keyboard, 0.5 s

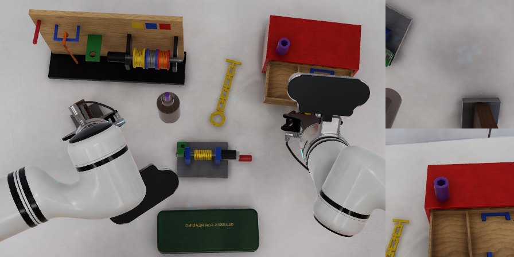R 185 865 257, 6 85 53, 99 0 -12, 12. L -160 853 236, -21 90 38, -87 0 -49, 5. Camera 916, 0 96 26, 100 0 0

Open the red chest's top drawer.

R> s1 z16 L> r21 x5
